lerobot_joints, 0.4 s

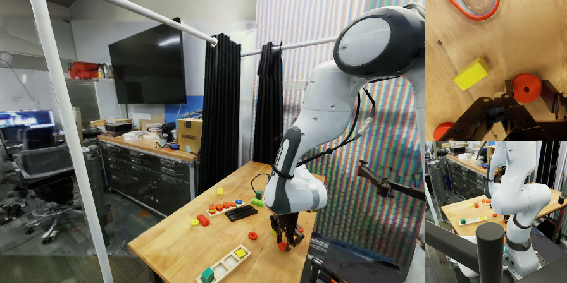R joints -5 14 -10 -160 23 173 -111, 337 -121 16, 0 0 -100, -96 28 0, 35. Camera 134 461 563, 69 -68 -23, -70 -71 -1
{"j1.pos": -4.7, "j2.pos": 14.4, "j3.pos": -9.5, "j4.pos": -160.1, "j5.pos": 22.7, "j6.pos": 173.2, "j7.pos": -110.8, "grip.pos": 42}

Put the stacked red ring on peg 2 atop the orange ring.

{"j1.pos": -1.4, "j2.pos": 11.8, "j3.pos": -13.4, "j4.pos": -160.9, "j5.pos": 20.0, "j6.pos": 171.2, "j7.pos": -108.7, "grip.pos": 0}
